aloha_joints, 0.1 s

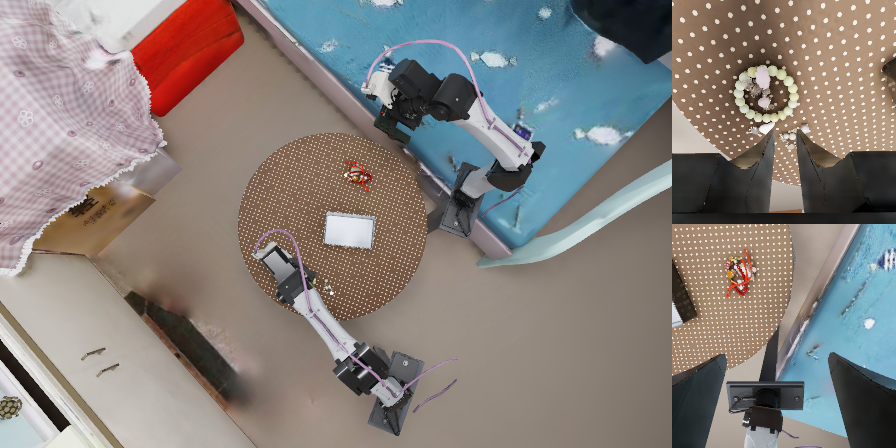R joints -11 85 110 -86 -6 -10, 279 -354 307, 48 2 -88, 1 -100 -1, 87. L joints -28 122 102 -59 4 -10, 367 95 70, 14 -16 -98, -33 -94 11, 19. Camera 272 69 1405, 5 -11 -99, -93 -36 -1
[-0.490, 2.135, 1.786, -1.024, 0.075, -0.169, 0.21, -0.194, 1.491, 1.921, -1.505, -0.106, -0.172, 1.00]

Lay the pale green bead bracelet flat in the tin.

[-0.498, 2.184, 1.788, -0.992, 0.090, -0.196, 0.22, -0.194, 1.491, 1.921, -1.505, -0.106, -0.172, 1.00]
